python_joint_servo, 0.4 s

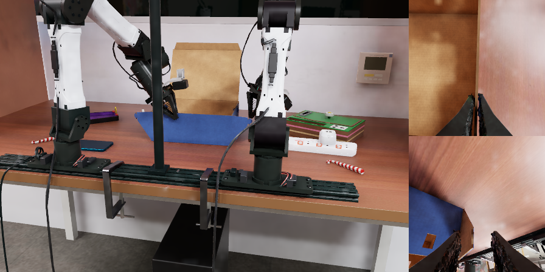R joints 1 108 82 -78 -17 51, 290 -198 99, -23 29 -93, -80 -60 1, 30. L joints -22 93 57 -39 32 64, 270 48 90, 2 -58 -82, -100 -1 -1, 3. Camera -749 -257 367, 93 19 -31, 20 -98 1
right.servo_j([0.010, 1.885, 1.425, -1.357, -0.295, 0.895])
right.gripper.move(0.030)
left.servo_j([-0.384, 1.617, 0.995, -0.683, 0.562, 1.112])
left.gripper.move(0.003)

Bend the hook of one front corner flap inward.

right.servo_j([0.030, 1.884, 1.381, -1.308, -0.300, 0.916])
left.servo_j([-0.386, 1.625, 0.990, -0.698, 0.559, 1.110])
left.gripper.move(0.000)
